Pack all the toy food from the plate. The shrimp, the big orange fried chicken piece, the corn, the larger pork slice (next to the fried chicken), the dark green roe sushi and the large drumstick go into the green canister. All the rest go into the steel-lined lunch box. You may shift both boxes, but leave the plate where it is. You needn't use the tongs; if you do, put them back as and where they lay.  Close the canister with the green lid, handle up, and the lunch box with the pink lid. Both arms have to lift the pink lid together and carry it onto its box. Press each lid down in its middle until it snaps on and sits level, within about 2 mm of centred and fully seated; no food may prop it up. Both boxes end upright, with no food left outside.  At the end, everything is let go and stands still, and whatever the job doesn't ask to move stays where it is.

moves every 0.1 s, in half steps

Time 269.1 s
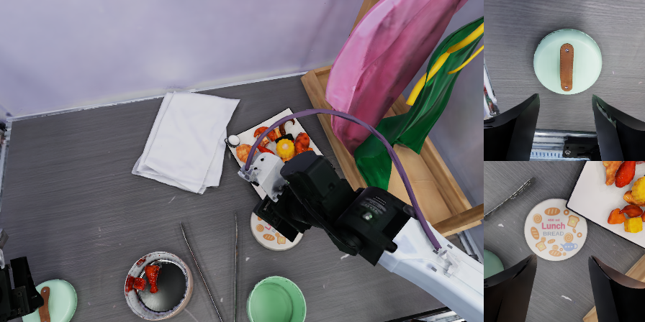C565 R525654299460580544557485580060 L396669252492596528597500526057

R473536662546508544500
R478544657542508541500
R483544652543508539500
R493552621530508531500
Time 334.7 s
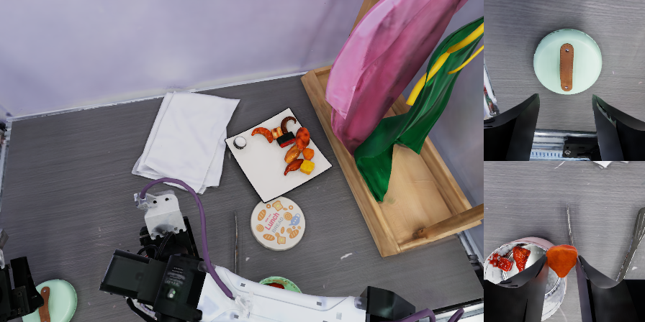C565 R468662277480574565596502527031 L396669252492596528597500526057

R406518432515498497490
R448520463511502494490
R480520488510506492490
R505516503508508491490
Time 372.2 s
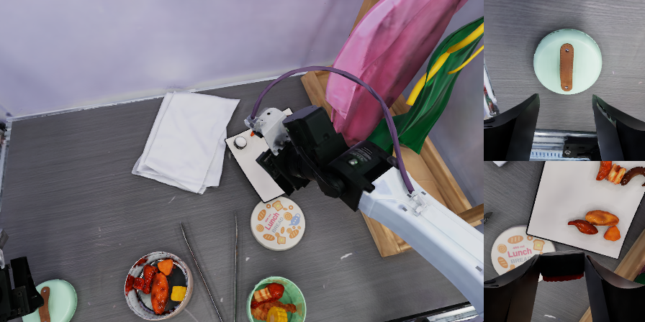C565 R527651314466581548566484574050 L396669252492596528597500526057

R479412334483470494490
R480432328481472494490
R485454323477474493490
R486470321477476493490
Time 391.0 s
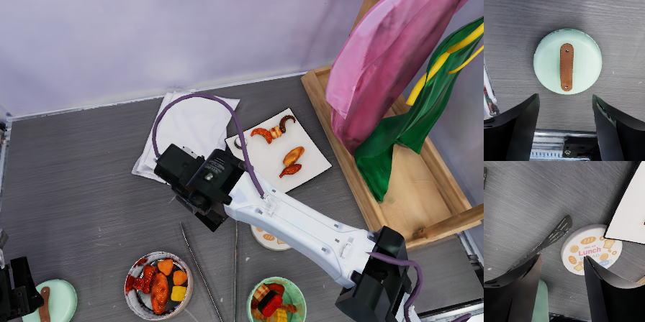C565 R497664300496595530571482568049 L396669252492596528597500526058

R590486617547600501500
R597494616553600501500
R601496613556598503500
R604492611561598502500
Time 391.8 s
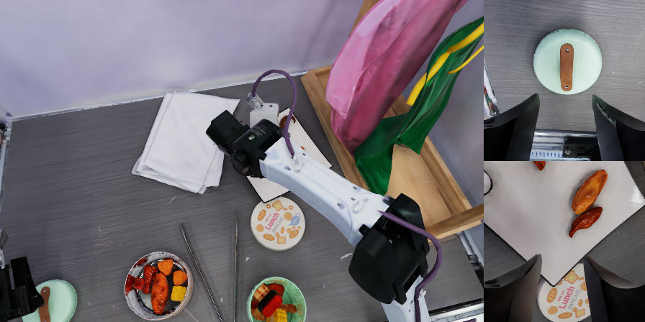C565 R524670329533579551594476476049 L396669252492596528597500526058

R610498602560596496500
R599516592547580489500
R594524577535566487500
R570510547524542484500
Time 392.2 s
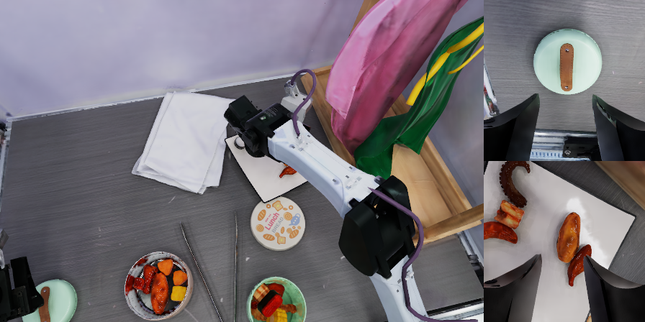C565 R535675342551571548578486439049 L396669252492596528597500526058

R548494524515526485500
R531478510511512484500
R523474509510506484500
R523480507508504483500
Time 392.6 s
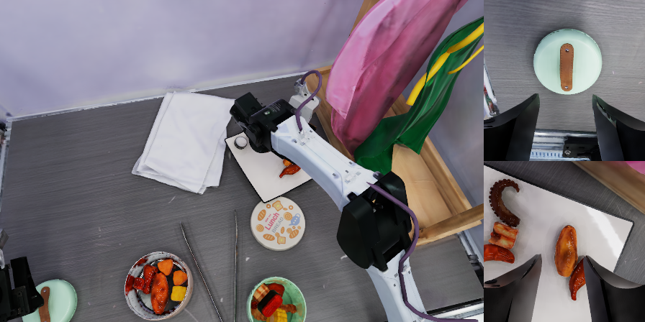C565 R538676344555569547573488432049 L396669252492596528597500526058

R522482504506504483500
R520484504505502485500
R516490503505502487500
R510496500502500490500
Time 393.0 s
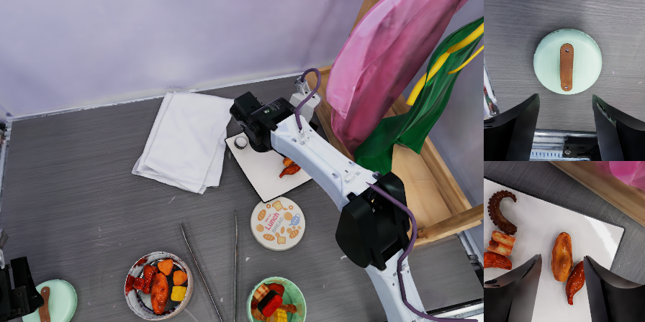C565 R540673345559565547571486431049 L396669252492596528597500526058

R506498499
hold
hold
R496502499
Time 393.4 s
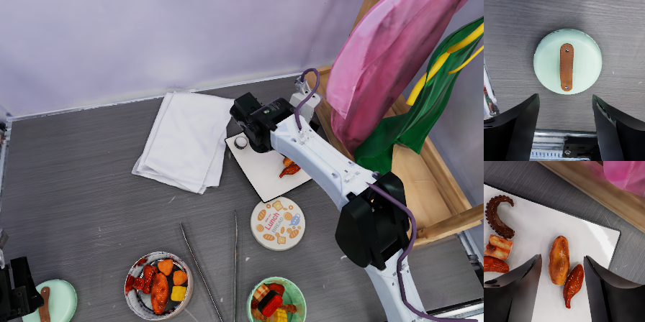C565 R541673345561563548571484431049 L396669252492596528597500526058

R496504499
R496504499
R496502499
R496502499
R496502499
R496502499
R496504499
R496504499
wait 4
R492508498
R486514497
R486528507505500505500
R490540516509500508500
R501552515507500507500
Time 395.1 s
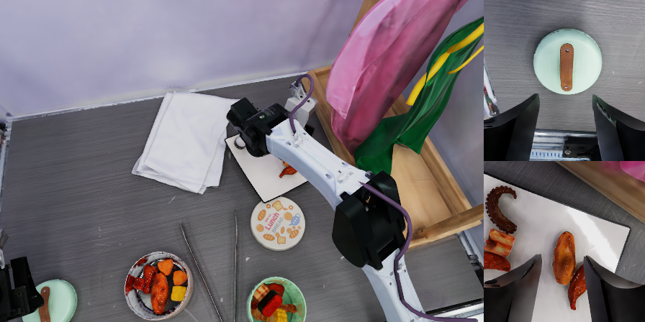C565 R539678345560563549571484432049 L396669252492596528597500526058

R512560509503502505500
R515542505502502502500
R515526505
R513512505500502502500
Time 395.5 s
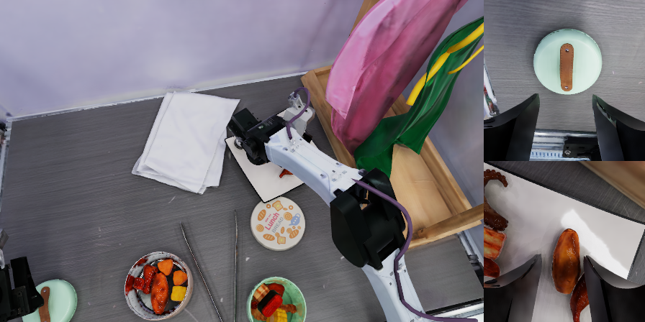C565 R540685344560563549572484432049 L396669252492596528597500526058

R514504503
R512500502
R512502500
R512502500
R512502500
R512502500
R512502500
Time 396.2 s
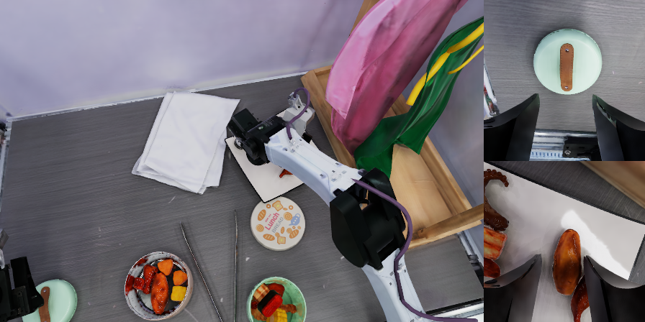C565 R540686345560563549572485432049 L396669252492596528597500526058

R510502500500502502460
R510502500498502502460
R502448490496502501462
R495396483494500501468
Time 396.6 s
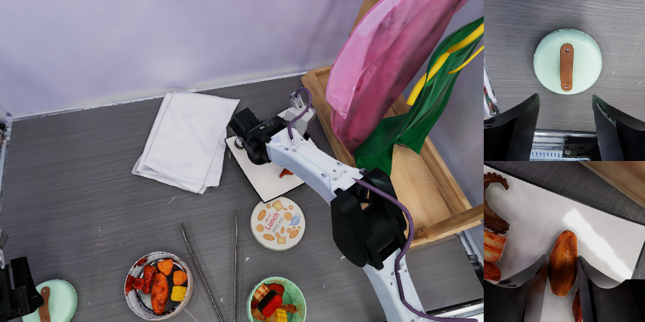C565 R540686345560563550572486432033 L396669252492596528597500526058

R463374474493486503468
R431370467498470508468
R398400428492446509490
R365418394490424510490
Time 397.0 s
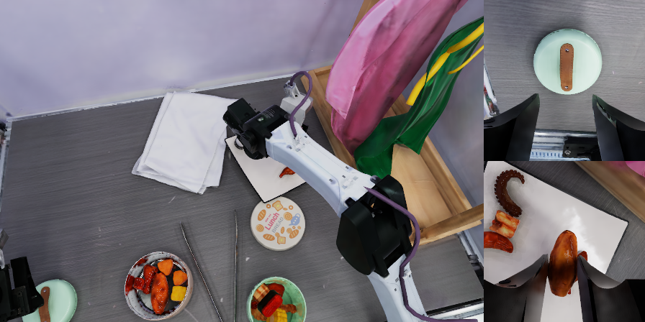C565 R534673339553567552580482443033 L396669252492596528597500526058

R349430371487412512490
R345438370487408514490
R352446376487410514490
R358452377485410513490
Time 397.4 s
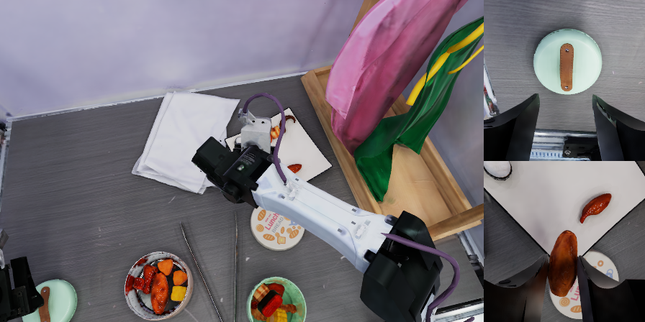C565 R514668318526574562597480484033 L396669252492596528597500526058

R359458373485410513490
R358458369483408515490
R352460367482408517490
R348464366482408517490
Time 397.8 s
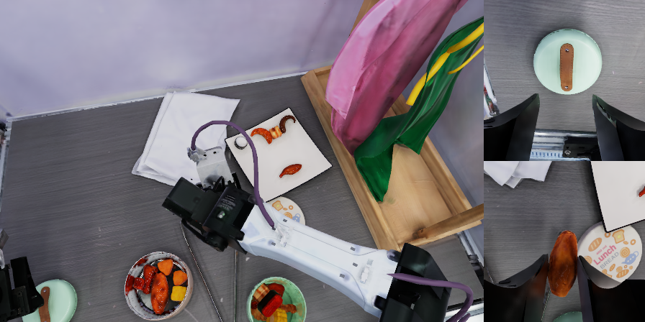C565 R496667298498582557594482529033 L396669252492596528597500526058

R351466363482408517490
R351462359482408519490
R347460360481410521490
R347464360482410519490
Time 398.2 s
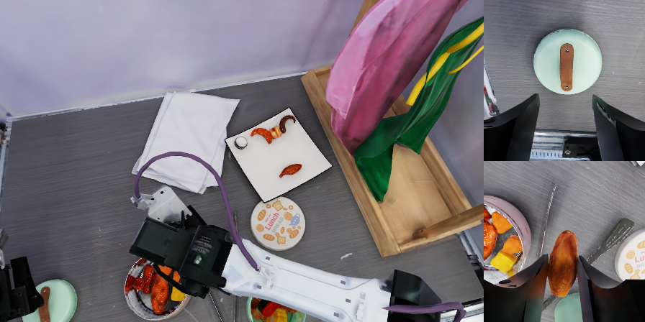C565 R477665278473587542574491567033 L396669252492596528597500526058

R364484376483424515490
R386500389486436509490
R428500424491460506490
R456490454495476505490
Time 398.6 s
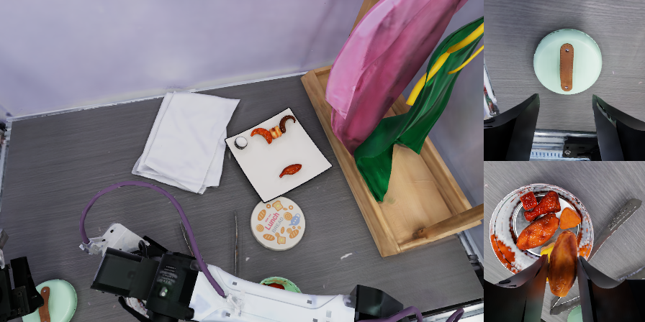C565 R464667265461588528554497584033 L396669252492596528597500526058

R475480474496486507490
R477474483498492508490
R477474485498494510490
R477474485498494510490
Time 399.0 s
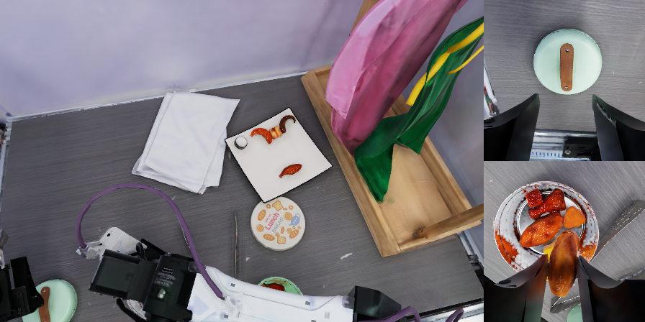C565 R463666264460588525550498586033 L396669252492596528597500526058

R480480486498496508490
R486488487499496506490
R492496490
R495498495
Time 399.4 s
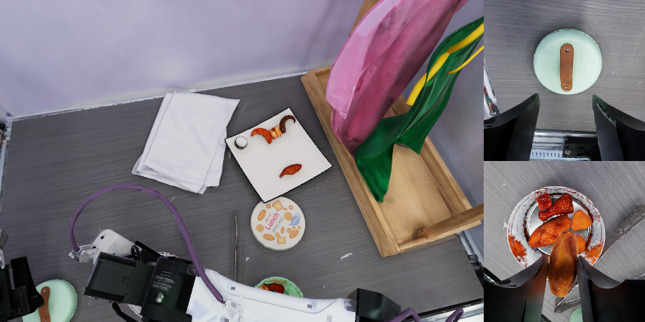C565 R461664262458588524549500587033 L396669252492596528597500526058

hold
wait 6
R504498501
R511500498
R504514499503500507490
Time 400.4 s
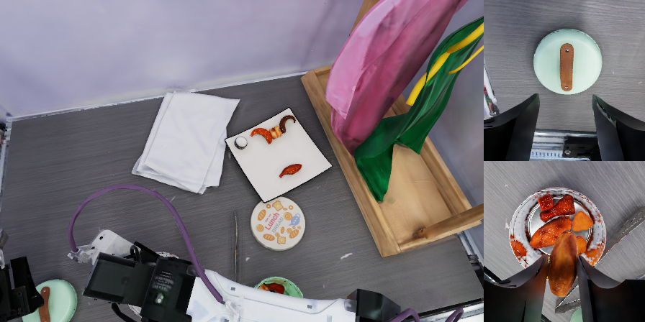C565 R460665262457587524549500587033 L396669252492596528597500526058

R500532500504500511490
R506548499503500507490
R506546499503500505490
R506524499503500505490
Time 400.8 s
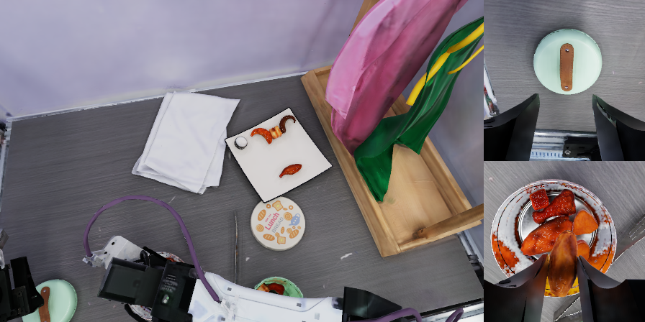C565 R462675261458588523549500587033 L396669252492596528597500526058

R511516498
R513506499502500502490
R513498499
R508486500
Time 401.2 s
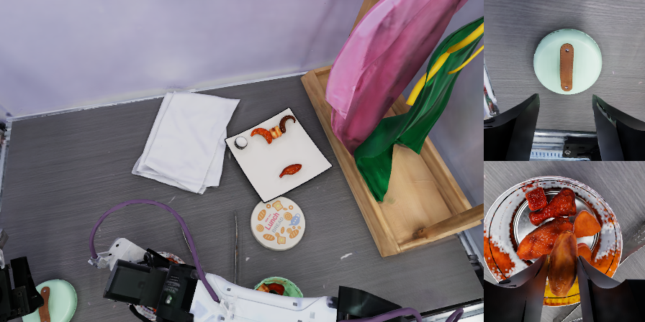C565 R462678261458588523549500587033 L396669252492596528597500526058

R509486498
R513488499
R513488499
R511486498500500500514
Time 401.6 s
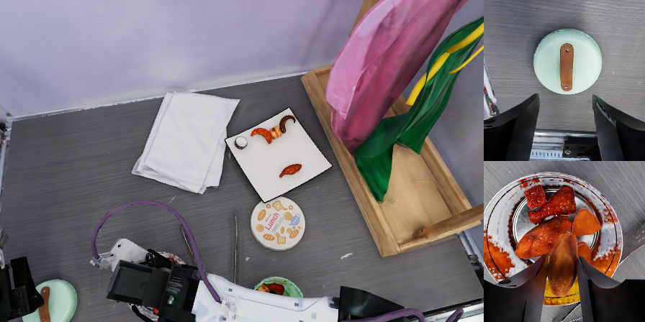C565 R463679261458588523548500587033 L396669252492596528597500526058

R504484501502500502511
R508450500500500500510
R515420499
R512396502500504498500
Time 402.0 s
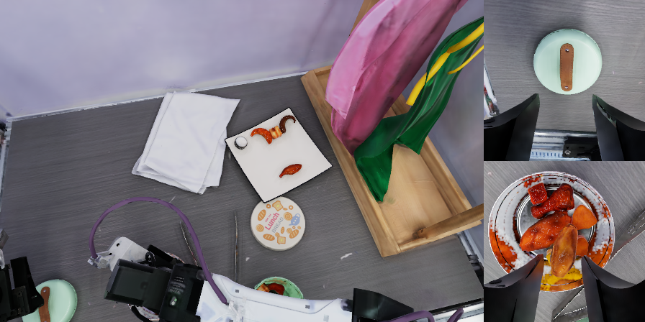C565 R464672261457587524548500588044 L396669252492596528597500526058

R505382507502508502500
R534422534505534497500
R570474557507558487500
R609516586507584477500
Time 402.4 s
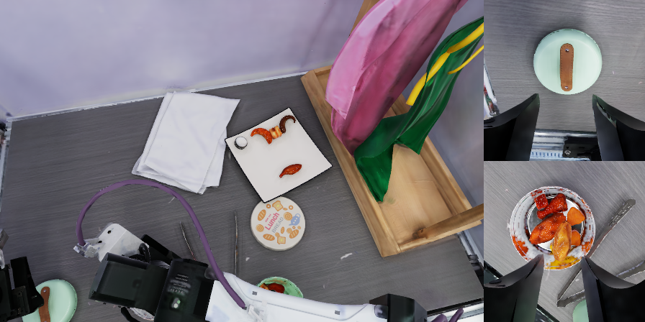C565 R465657264456584531558500582044 L396669252492596528597500526058

R628536604508598473500
R636534622510606473500
R634522624511608476500
R631514619514606480500
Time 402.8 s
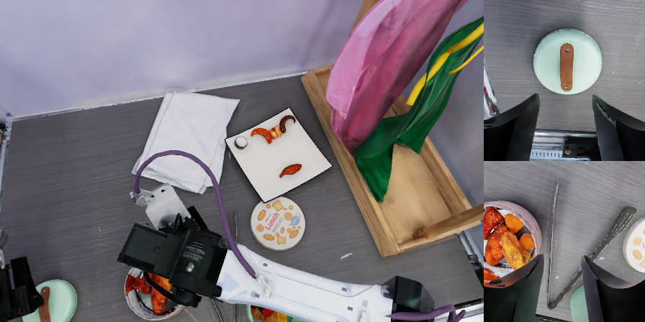C565 R481660279482586548587492548044 L396669252492596528597500526058

R628512614514604480500
R627520618521600480500
R628532620525598477500
R634550624532594474500
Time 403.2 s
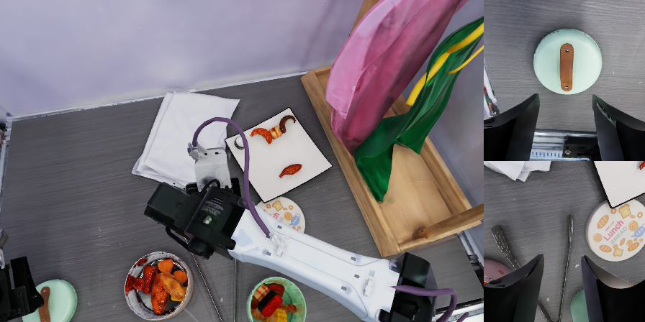C565 R496659296508582557599488503044 L396669252492596528597500526058

R636556624538590473500
R635546626544588476500
R638540624546586475500
R643546619543584472500
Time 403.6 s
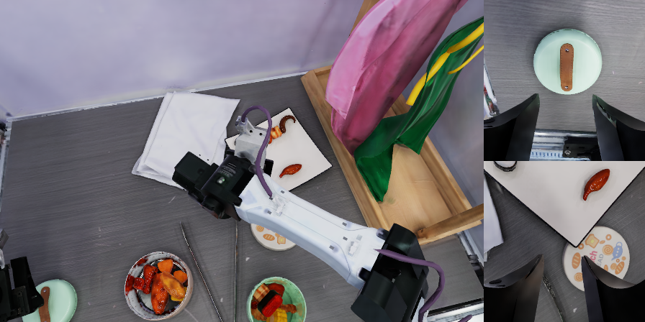C565 R513664314537571561591487460044 L396669252492596528597500526058

R644550613541582470500
R629554598531568470500
R616556583523556470500
R582542548512536474500
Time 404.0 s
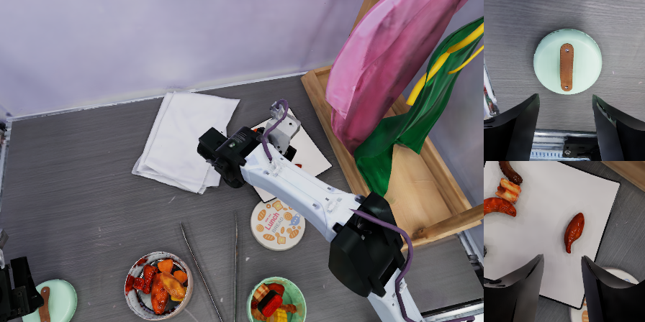C565 R528671330559560554572491431044 L396669252492596528597500526058

R555528522505520476500
R538514504501510478500
R529508500500504480500
R526512501498504479500
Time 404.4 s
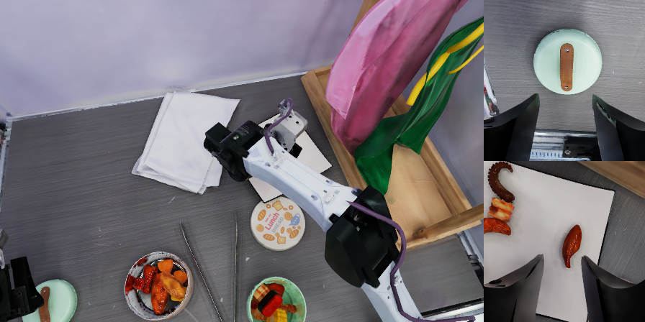C565 R531671332563558551567492426044 L396669252492596528597500526058

R527516499498502479500
R523516499496502481500
R519512496497502485500
R515504497498502491500
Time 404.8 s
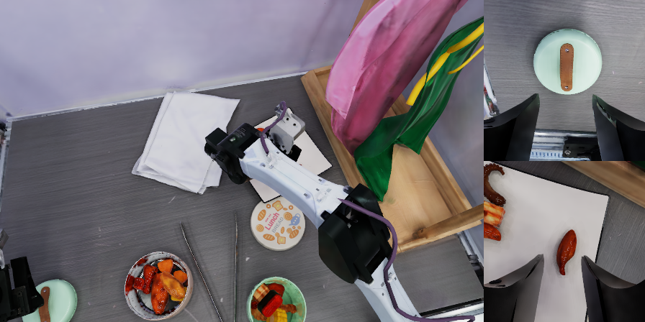C565 R533674332568553550566486426044 L396669252492596528597500526058

R508498500
R502494500
R498496500
R498496502
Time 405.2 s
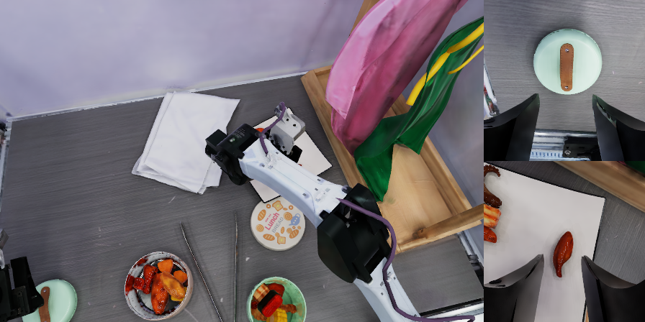C565 R534674332569552550565485426044 L396669252492596528597500526058

R498498502
R498498502
hold
hold
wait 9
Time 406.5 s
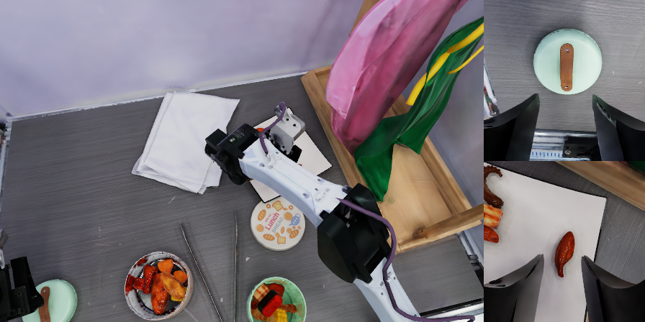C565 R534674332569552550565485426044 L396669252492596528597500526058

hold
R502518509503498505500
R504536519507498507500
R515554515503498505500
R522560513502498502500
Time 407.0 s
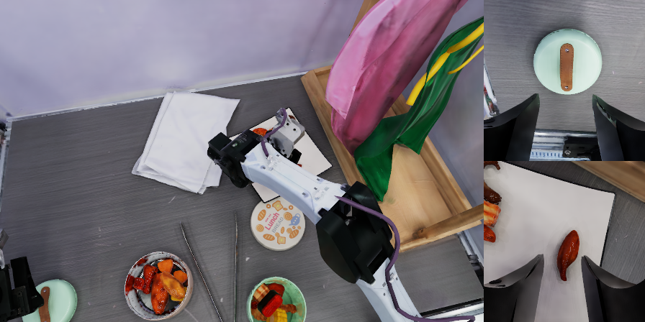C565 R534679333568552552566487426044 L396669252492596528597500526058

R523548507500500500500
R520532502498500500500
R509510504
R508504500
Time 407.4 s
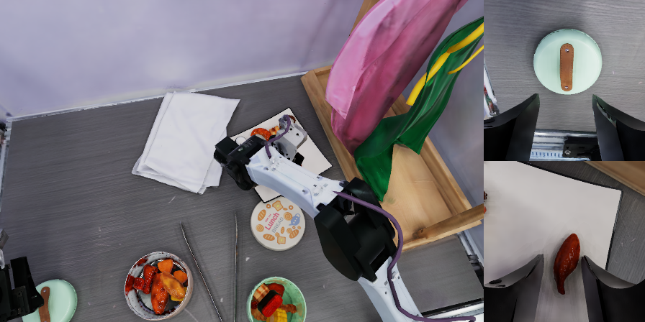C565 R537685334568553551566486426043 L396669252492596528597500526058

R509500498
R509500494
R509500494
R509500496
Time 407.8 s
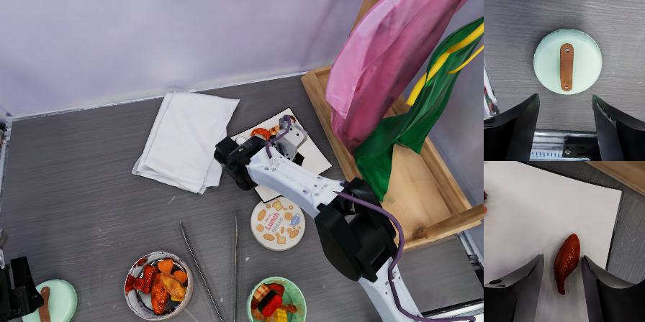C565 R537685334568553551566486426043 L396669252492596528597500526058

R509500496
R509500496
R509500496496500497460
R507500497498500498460
R505500497498500500470
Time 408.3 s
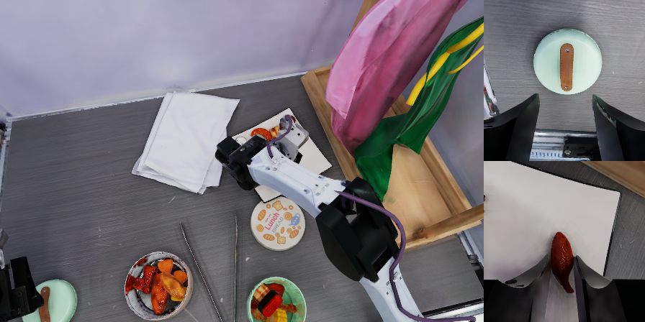C565 R538685334568553551566486426026 L396669252492596528597500526058

R503500496498500500475
R500500498498500500475
R498500500500500500475
R492454490498502500490
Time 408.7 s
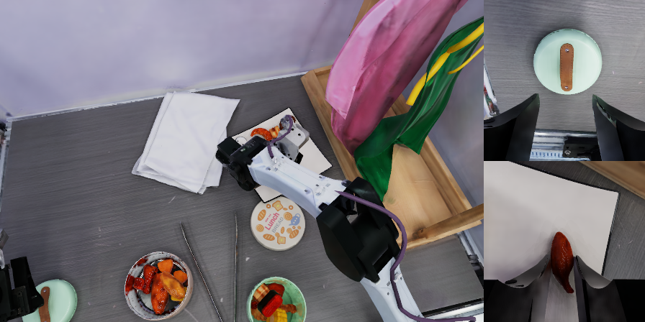C565 R538685333568553551566485427026 L396669252492596528597500526058

R484410480496502497490
R455386472498494502490
R432382465499484506490
R393416433494462507490
